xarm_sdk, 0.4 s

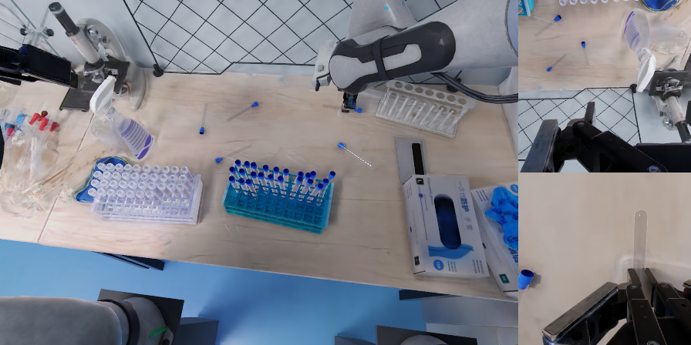R 625 -145 24, -1 -2 -100, 100 -10 -1, 11. L 344 367 397, 47 0 -88, 0 100 0, 88. Camera 73 -2 718, 42 10 -90, 12 -99 -6
right.set_servo_cartesian([625.2, -144.6, 24.2, -179.7, 1.1, 84.5])
right.set_gripper_position(102)
left.set_servo_cartesian([344.5, 366.6, 396.7, -180.0, 28.0, -179.8])
left.set_gripper_position(850)

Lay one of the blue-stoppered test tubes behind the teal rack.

right.set_servo_cartesian([600.9, -127.1, 61.4, -179.2, 0.3, 105.7])
right.set_gripper_position(0)
